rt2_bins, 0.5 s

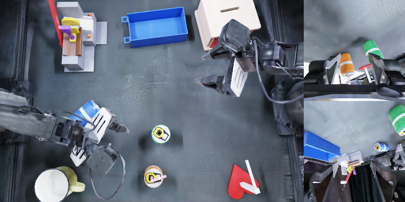R 73 -127 177, 16 72 -68, -91 38 19, 63. L -101 94 92, -16 -56 -81, 77 -59 26, 63. Camera -108 3 744, 18 0 -98, -2 -100 0

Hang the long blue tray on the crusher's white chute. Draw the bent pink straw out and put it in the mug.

0 144 133 124 121 122 147 0 107 117 144 124 151 162 34
